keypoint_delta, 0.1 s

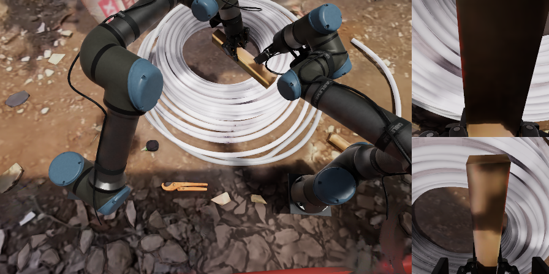R 229 779 621, -31 90 32, -71 0 -70, 87. L 158 877 690, 31 90 -31, 71 0 70, 43. Camera 1194, 2 94 35, 100 -2 0

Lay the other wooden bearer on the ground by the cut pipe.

R490526509504501503497501496 L500500500472500471529500528
